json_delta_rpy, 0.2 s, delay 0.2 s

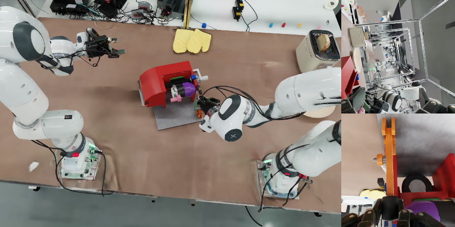R 282 -96 173, 78 29 -56, -35 94 0, 27. L 440 323 347, 3 -98 22, -15 21 97, 85. Camera -283 28 1110, 44 3 -90, 9 -100 1

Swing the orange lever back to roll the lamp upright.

{"right": {"position": {"x": 6.9, "y": 2.2, "z": -3.1}, "rotation": {"roll": -0.5, "pitch": 1.9, "yaw": -0.1}, "grip": 0.00}}
